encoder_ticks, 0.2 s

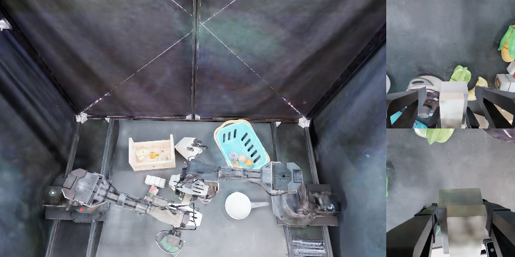R joints -5 24 -18 11 82 99, -8 23 144, -21 4 -98, -27 -96 1, 33. L joints -15 17 -5 15 78 86, -52 30 143, 26 -6 -96, 25 97 1, 64. Camera -222 9 1248, 43 -1 -90, 2 -100 2
1986,2322,1841,2179,2978,3172,33,1879,2244,1994,2221,2936,3023,64

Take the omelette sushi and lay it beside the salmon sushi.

1986,2318,1841,2179,2977,3172,0,1879,2244,1995,2221,2936,3022,64
